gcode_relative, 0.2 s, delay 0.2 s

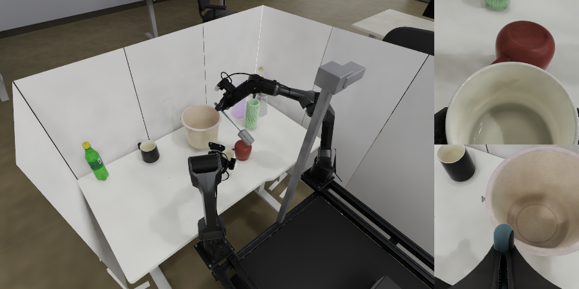R 411 -7 318, 55 41 -73, 51 -86 -9, 1. L 283 36 120, 34 -77 -54, -88 -46 11, 87. Camera -351 527 1049, 57 -39 -72, -57 -82 0

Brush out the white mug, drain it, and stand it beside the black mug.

T1 G91 G1 X-7.8 Y5.6 Z26.3 A3.5 B-4.8 C0.8 S0.0
T2 G91 G1 X1.8 Y-0.2 Z-1.0 A-0.5 B0.5 C0.1 S46.0
